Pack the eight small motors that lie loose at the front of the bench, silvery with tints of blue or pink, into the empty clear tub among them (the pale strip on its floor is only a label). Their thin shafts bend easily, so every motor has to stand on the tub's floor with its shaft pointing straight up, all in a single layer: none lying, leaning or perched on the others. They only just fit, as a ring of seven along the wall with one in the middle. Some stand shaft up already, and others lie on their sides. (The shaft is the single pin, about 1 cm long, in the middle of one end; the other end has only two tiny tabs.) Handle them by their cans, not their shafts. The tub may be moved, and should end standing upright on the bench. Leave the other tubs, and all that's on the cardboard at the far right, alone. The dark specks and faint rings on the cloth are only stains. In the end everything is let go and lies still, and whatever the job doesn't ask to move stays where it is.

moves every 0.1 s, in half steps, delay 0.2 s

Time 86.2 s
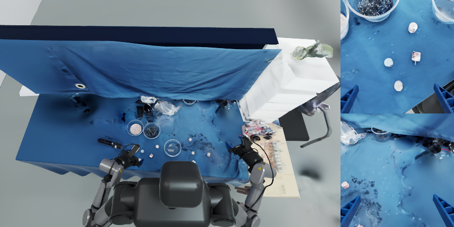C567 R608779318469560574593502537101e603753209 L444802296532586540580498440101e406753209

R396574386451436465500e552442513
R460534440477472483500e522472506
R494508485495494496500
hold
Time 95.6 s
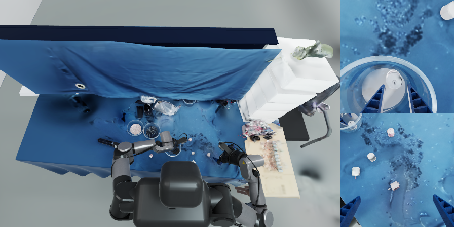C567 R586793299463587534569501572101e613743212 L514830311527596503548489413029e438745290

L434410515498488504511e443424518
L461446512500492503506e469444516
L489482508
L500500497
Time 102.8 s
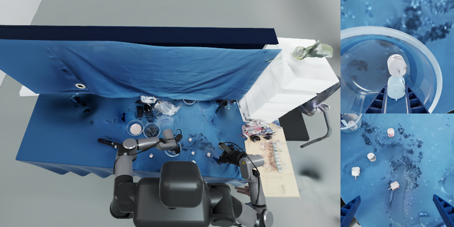C567 R586793299463587534569502572101e613743212 L511834306515599493585484449022e444741294

L500502500500500500507
hold
hold
hold
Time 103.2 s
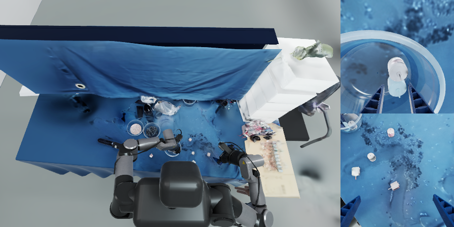C567 R586793299463587534569502572101e613743212 L511835307514599493585484449030e445741294

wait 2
L500472500
L502444499
L482422513503502500500
L463414523505502504500
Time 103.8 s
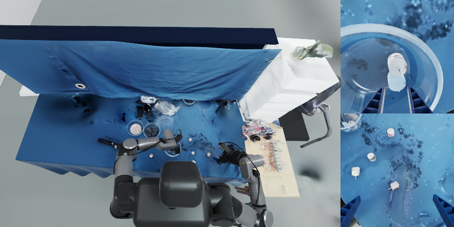C567 R586793299463587534569502572101e613743212 L510832306514599492585484449029e443739294

L452410529506500505511e458424524
L455408527505502504511e461416522
L473446521505502504506
L493484508
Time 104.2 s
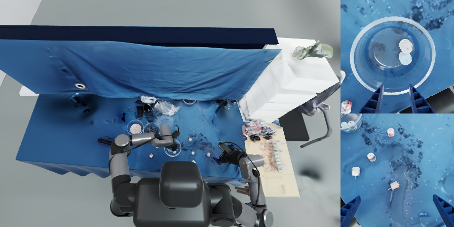C567 R586793299463587534569502572101e613743212 L503814310512599494585487448036e436729298

hold
hold
hold
L475520514501498502500e484514492
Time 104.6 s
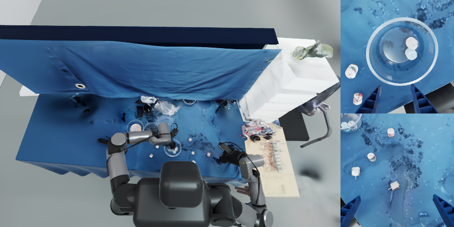C567 R586793299463587534569502572101e613743212 L501810311511599496584489448039e433724299

L411566535506498508500e453546471
L349602539508496517500e427568450
L361590515503496518500e438556452
L436542498499496508500e472526476
L490508497
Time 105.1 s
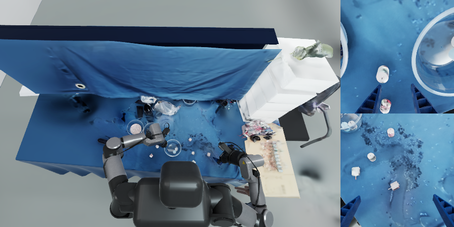C567 R586793299463587534569502572101e613743212 L480824318503600501585498447039e425732294

hold
hold
hold
L502512499
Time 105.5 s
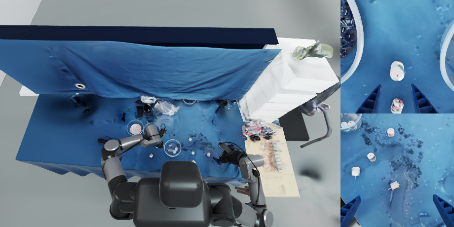C567 R586793299463587534569502572101e613743212 L476827318501600501586500448039e423735291

L503524500
L502520499
L500522497e505494506
L500526500e508494507
L498528501
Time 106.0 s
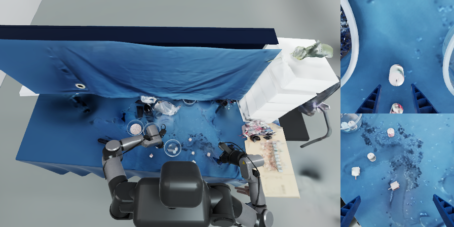C567 R586793299463587534569502572101e613743212 L476830318501600501586499449039e424736291

L500520500
L499516498
L500516500
L502510499500500500474
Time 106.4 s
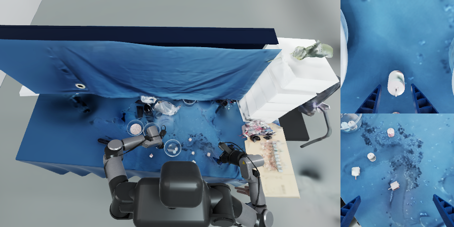C567 R586793299463587534569502572101e613743212 L476835318501600501586500449039e425736292

L500504497499502498474
L500502500500502500487
L500502500500500500492
L498500501500498500492
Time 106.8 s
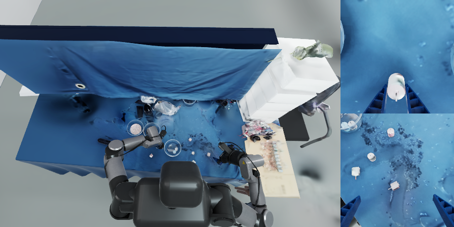C567 R586793299463587534569502572101e613743212 L476836318501600501585499448023e426737291

L498500501500500500492
L499474498
L500446500
L525436496499506496490
L548440487497514492490e509458521
L557442479496518491490e517458525
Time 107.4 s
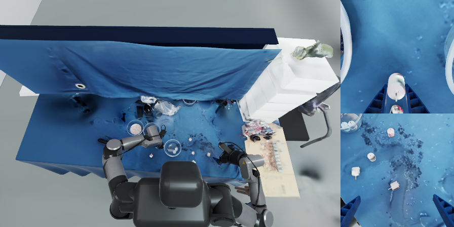C567 R586793299463587534569502572101e613743212 L477830317501600500585499448023e424734292

L552442483497520492490
L530466490498512497490
L512488499
hold
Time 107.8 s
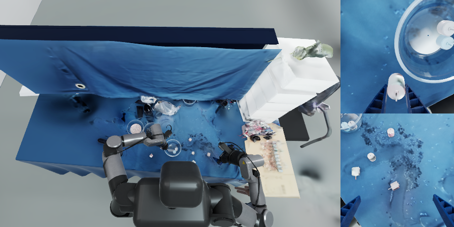C567 R586793299463587534569502572101e613743212 L487819313506600496578493438023e427728296

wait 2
L530502480498514497490e516520498
L582506443490538490490e544556492
L595506430486540485490e552564489
L551502461493518490490e526534491
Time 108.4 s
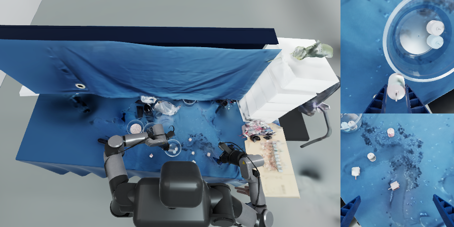C567 R586793299463587534569502572101e613743212 L492819310507600494572490431023e429729296

L508502494
hold
hold
hold
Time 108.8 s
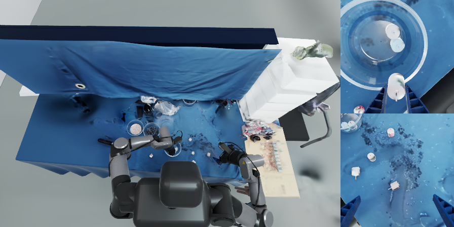C567 R586793299463587534569502572101e613743212 L501819303511599488562484423023e435736295

L504510505501498502490
L507522510502500503490
L510526507502500503490
L510526507504500502490e522482513
L510526507505500504490e525476516
L504520512506500505490
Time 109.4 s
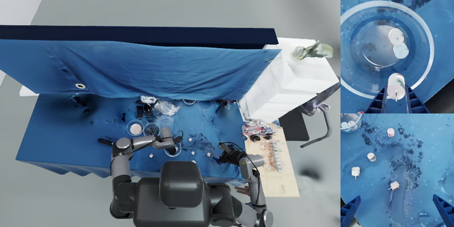C567 R586793299463587534569502572101e613743212 L503823304510599490562486423023e438737295

L505522506
L501528502
L499530498
L500522497e510498503
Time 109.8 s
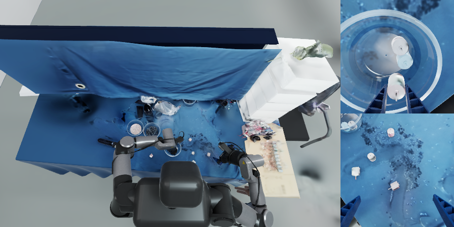C567 R586793299463587534569502572101e613743212 L504828306508599493563489423023e442736296

L503522498e512496503
L506522501
L506518501
L504514499
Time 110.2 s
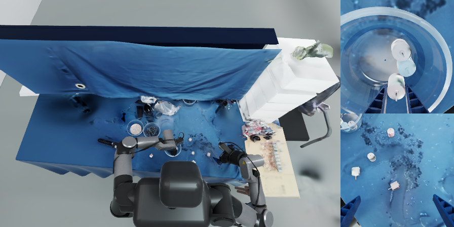C567 R586793299463587534569502572101e613743212 L504833306508599493563489423023e443737296

L502508499500502500514
L502504499497502500506
hold
hold
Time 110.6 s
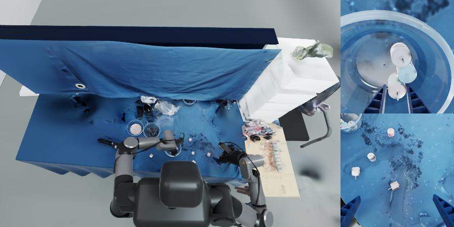C567 R586793299463587534569502572101e613743212 L505835306508599492562489423029e445738296

hold
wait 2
L502472499
L500444500
L514430489499500486500
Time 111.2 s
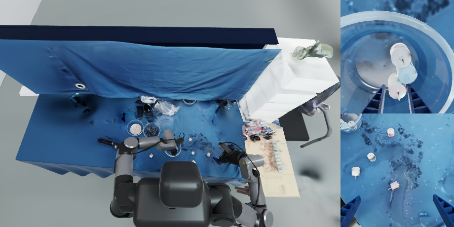C567 R586793299463587534569502572101e613743212 L505835305508599491562488423029e444737296

L528432471495502471500
L533436460493502465500
L531436459491502464500
L531436459491504464500
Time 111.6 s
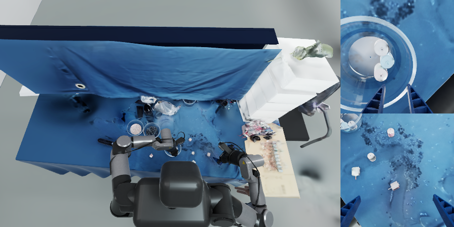C567 R586793299463587534569502572101e613743212 L509821301522597489559478423029e436733296

L531436461493504465500
L530436460492502466511
L530434460491502464511
L516462478495502481506
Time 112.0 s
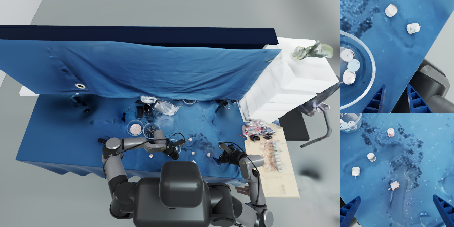C567 R586793299463587534569502572101e613743212 L517807292546587482548459423031e424732293

L502492496
hold
hold
hold
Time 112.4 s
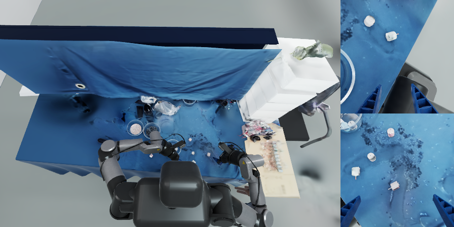C567 R586793299463587534569502572101e613743212 L520801288555580479542451424039e419733290

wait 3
L502500499499500498500e498504497
L508498497500500493500e496512491
L514496492500502487500e491524482
L520494490500502480500e487536472
L526492491501502474500e485546464
L525490493501500472500e484554452
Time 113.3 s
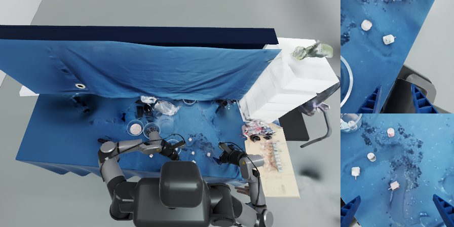C567 R586793299463587534569502572101e613743212 L521800288560577479538449423039e418736288

L523490500504496469500e482558440
L516490508507492467500e478560429
L506492518510490467500e480560417
L493498528513484470500e481556409
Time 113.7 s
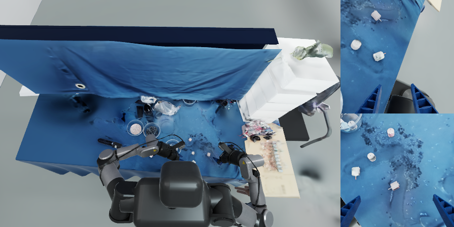C567 R586793299463587534569502572101e613743212 L526798288575563481527445421039e415747277

L478506534515478474500e481550399
L459516539519474478500e483542388
L441528542519470485500e486534382
L422538539521468494500e489522380
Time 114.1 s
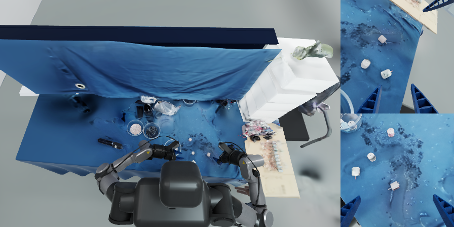C567 R586793299463587534569502572101e613743212 L524798294588547497524450417039e411757258

L404546533521468501500e494512379
L390554523520468507500e497500380
L378560512520468513500e500490384
L370564498517470520500e504482389
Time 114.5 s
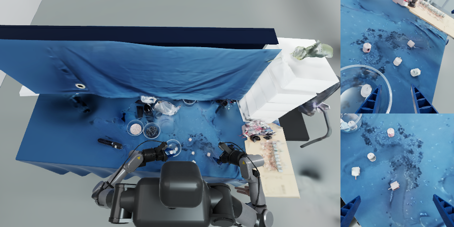C567 R586793299463587534569502572101e613743212 L507806302587543524541464416039e409761234

L370562484513474523500e507476400
L375556474509478526500e508472411
L381548469508482527500e509470423
L396538466507486525500e509470433
